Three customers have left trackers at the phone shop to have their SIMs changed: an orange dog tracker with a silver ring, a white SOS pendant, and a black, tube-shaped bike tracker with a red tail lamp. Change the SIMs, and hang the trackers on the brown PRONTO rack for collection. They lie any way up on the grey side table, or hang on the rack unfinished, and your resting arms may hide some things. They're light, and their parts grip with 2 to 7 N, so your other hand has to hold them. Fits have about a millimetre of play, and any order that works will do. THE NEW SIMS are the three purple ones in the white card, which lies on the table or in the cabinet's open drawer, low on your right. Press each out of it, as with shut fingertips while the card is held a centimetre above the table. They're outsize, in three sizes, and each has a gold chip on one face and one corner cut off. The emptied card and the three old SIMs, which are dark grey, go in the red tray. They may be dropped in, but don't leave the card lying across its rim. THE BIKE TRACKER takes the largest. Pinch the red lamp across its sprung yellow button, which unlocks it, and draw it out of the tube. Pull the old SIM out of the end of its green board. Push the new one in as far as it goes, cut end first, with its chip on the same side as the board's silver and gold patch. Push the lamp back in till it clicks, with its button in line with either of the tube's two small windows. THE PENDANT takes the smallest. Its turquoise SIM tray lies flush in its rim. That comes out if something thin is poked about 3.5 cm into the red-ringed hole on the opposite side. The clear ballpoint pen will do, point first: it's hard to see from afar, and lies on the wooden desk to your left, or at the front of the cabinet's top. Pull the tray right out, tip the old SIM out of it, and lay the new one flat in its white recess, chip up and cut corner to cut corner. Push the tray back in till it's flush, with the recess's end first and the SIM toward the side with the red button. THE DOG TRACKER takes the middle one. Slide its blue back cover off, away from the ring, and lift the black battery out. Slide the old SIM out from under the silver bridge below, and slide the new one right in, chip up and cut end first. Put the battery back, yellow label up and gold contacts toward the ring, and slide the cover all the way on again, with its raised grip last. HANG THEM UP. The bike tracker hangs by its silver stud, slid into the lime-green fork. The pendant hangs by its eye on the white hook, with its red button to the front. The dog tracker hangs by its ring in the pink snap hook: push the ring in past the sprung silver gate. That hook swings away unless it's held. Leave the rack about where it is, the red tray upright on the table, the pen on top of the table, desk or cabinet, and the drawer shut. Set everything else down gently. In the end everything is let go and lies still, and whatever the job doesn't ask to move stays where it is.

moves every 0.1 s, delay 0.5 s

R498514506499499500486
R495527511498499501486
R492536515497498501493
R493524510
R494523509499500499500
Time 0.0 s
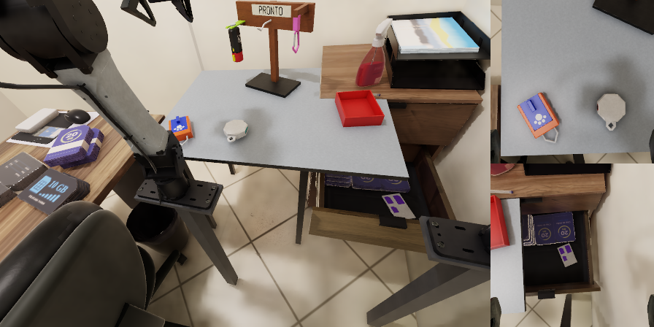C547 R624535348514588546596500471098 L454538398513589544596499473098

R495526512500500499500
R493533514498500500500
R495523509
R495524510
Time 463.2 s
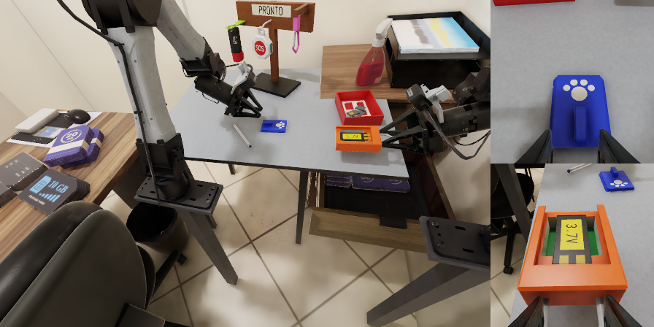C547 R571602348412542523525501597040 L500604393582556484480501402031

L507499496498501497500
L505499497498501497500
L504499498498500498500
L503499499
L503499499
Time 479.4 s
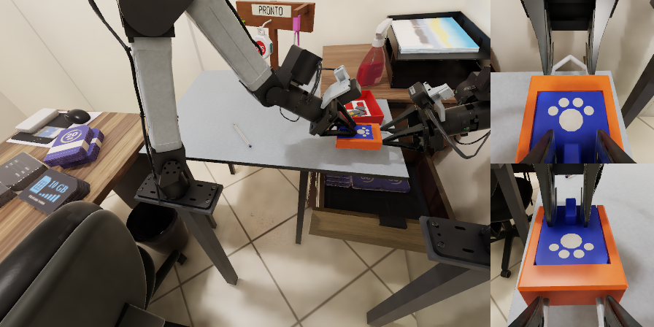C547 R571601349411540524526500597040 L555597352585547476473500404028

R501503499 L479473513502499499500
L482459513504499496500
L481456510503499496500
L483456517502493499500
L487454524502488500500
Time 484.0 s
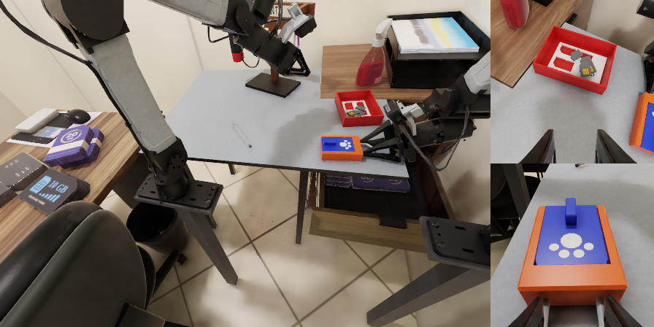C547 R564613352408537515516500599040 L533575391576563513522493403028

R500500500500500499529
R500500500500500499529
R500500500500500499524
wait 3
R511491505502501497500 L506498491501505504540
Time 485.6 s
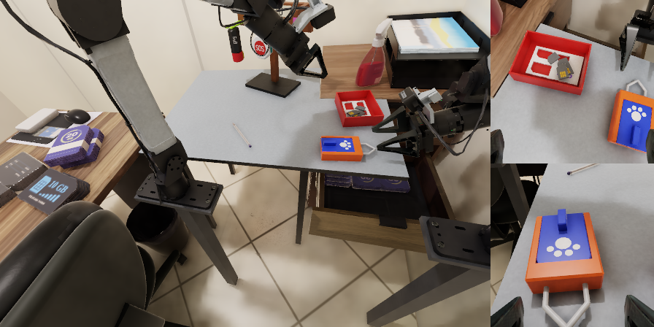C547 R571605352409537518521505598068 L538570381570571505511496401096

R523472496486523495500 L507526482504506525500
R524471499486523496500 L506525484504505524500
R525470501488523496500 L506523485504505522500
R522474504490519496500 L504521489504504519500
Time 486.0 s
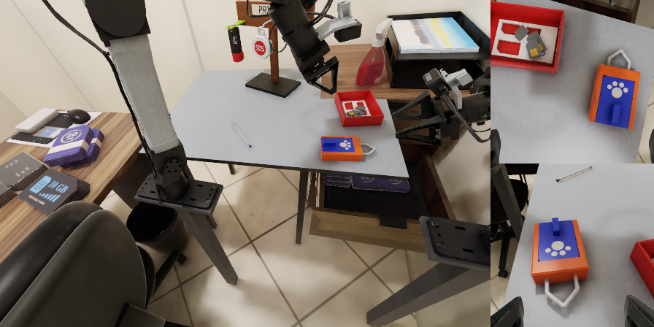C547 R578595351413541528530500595068 L542575372550586500502499400098

R524472504491521496500 L504522487504505520500
R527468503490523495500 L503524484504505523500
R529464500490525495500 L504532485504505523500
R530462500490526494500 L504538489504504521500
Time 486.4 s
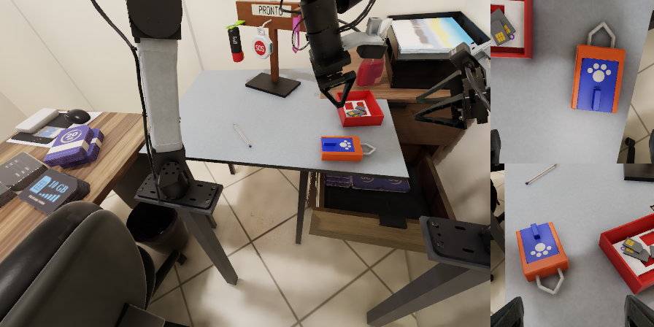C547 R586584351424548543551503586068 L545578363528596498492501400098

R527467500491524495500 L497547497503502516500
R525472500492522495500 L493552502502500512500
R523475500492520496500 L487556503501499510500
R518480500494515496500 L484550501501499511500
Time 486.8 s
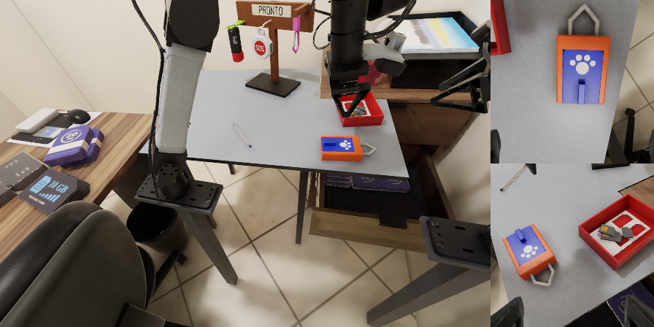C547 R592576351436555553568508573068 L548581357509600499484501401098

R521475499494518495500 L482538503500498511500
R525469498493521494500 L484525507500497509500
R526461498493523493500 L487521507500498508500
R524460499493524493500 L487520505500498508500
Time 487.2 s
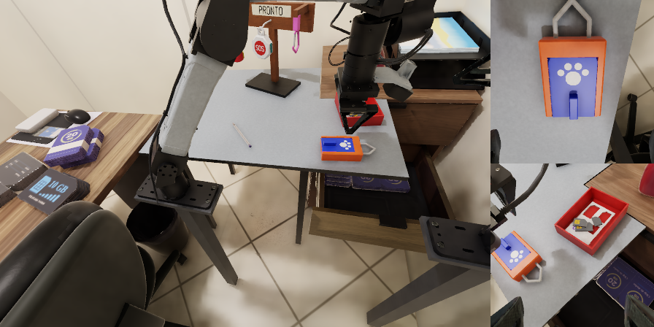C547 R598567350451562561582511555068 L551591354500600501481501402098

R526465499490525493500 L487520505500498508500
R528468499489526494500 L487520505500498508500
R530468499489526494500 L487520505500498508500
R531469498489527493500 L487520505500498508500
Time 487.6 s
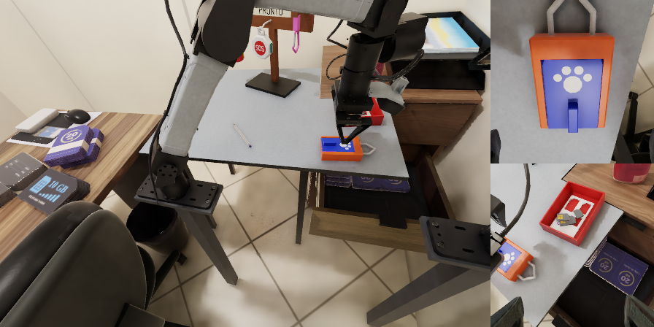C547 R603560349463569563591512540068 L549596354497600501481500402098

R530467497491527492500 L488518504500499507500
R528468497492525492500 L491512503500499505500
R523474497494521493500 L496505502
R521479498495518494500
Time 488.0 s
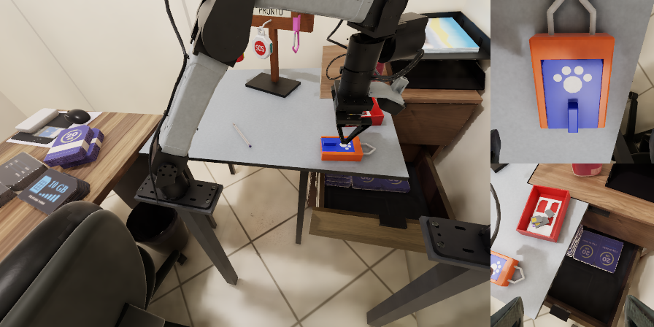C547 R610549349481576562598511517068 L549597354497600501481500402098

R518481498495515494500
R516482499496513494500
R513483499497511495500
R511485499498510495500
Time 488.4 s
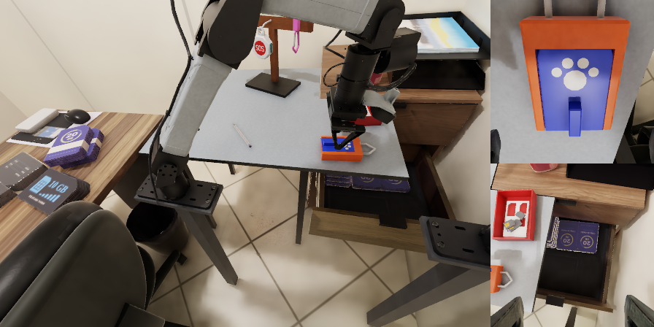C547 R618540348499583556599507492068 L546601355491600501483499402098

R509486499498508495500
R506492500498505497500
R504497500499503498500
R501500501499501499500
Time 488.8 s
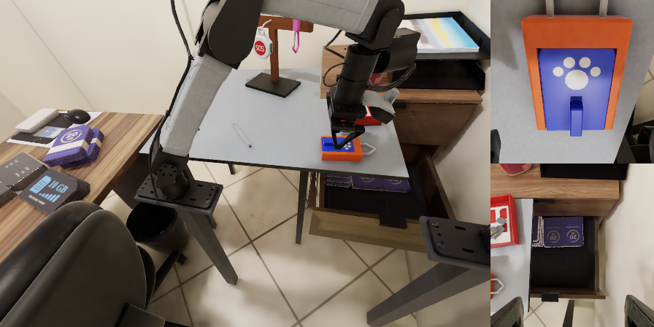C547 R622536348509586551597503478068 L546601356491600501483499402098

hold
hold
hold
hold
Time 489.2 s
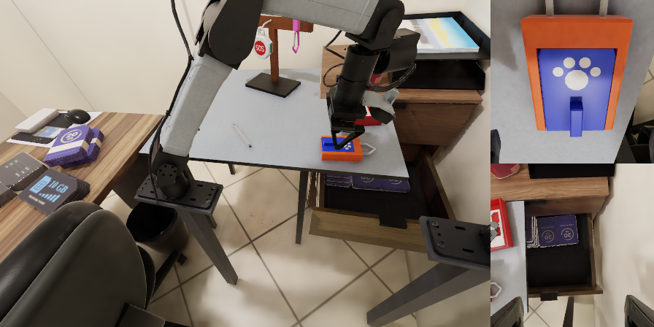C547 R624535348512587548596502472068 L546602356491600501483499402098

L501501499502501497500
L501503499504502495500
L498504498504502497500
R501498500 L498497497503502498500
R500498500 L502492497502502497500
R500498500 L502493497501501498500
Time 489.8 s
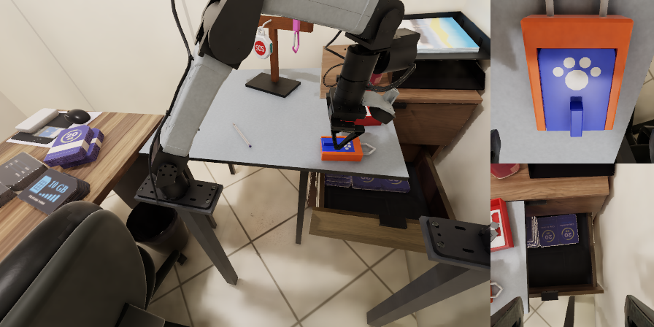C547 R624535348512587548596502471068 L546602356491600501483499402098

R500497500 L502495497
R500497500 L502494497
R500498500 L502494496
L502494496
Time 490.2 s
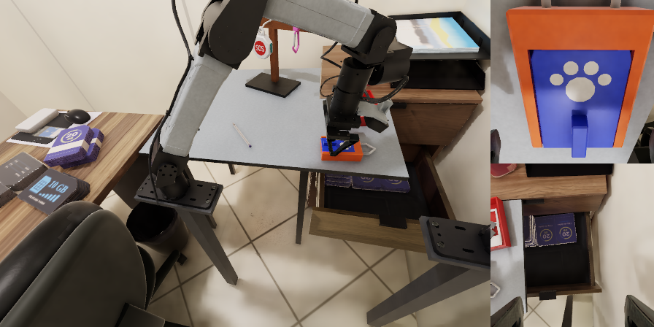C547 R624535348513587547596501471068 L545607356490599503483501402098

L502494496
L502494496
L502494496
L502493498
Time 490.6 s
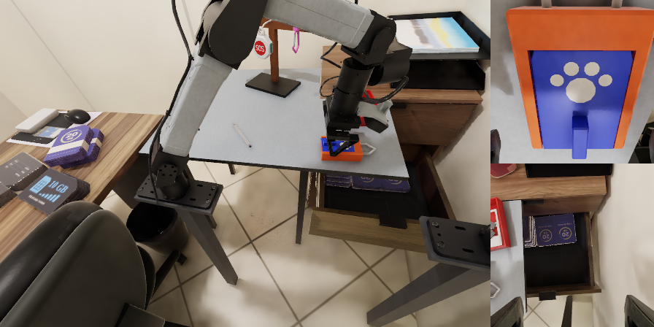C547 R624535348513587547596501471068 L545608356490599503483501402098

L503492498
L503492498
L503493498
L502495498
hold
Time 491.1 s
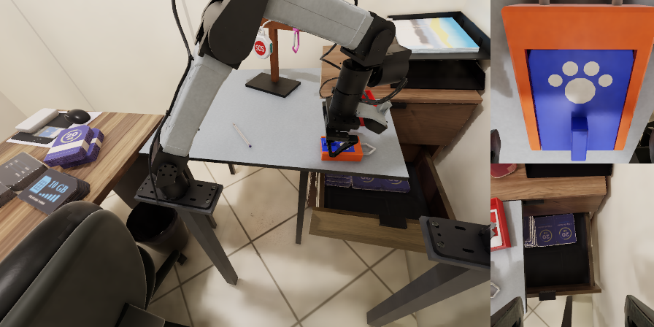C547 R624534348513587547596501471068 L544608356490599503483501402098

hold
hold
L500506500
L499512500
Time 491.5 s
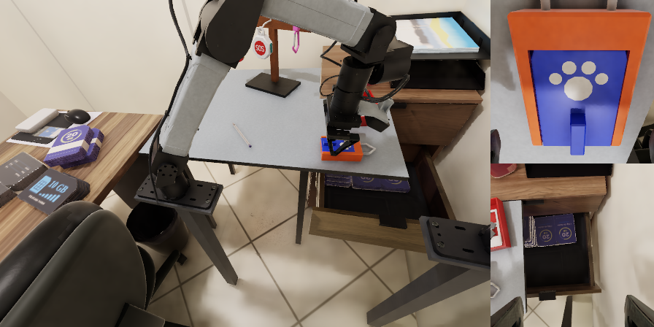C547 R624534348513587547596501471068 L545606356492600503482502402098

L498516500
L497516500
L498515500
L498513500
L497514500
